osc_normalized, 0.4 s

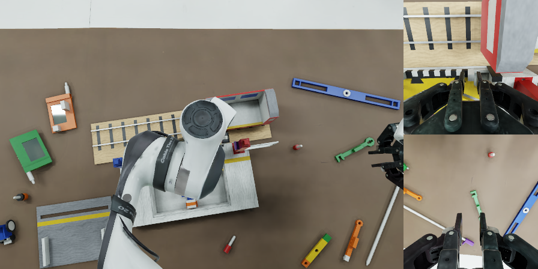R 495 -383 259, 0 0 -100, 99 14 0, 24. L 547 -2 73, -1 -3 -100, 14 -99 3, 23. Camera 454 15 873, 15 -1 -99, 0 -100 1

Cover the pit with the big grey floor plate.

[0.000, 0.000, 0.000, 0.000, 0.000, 0.000, 0.47, -0.002, 0.006, 0.125, -0.001, 0.001, -0.004, 0.47]
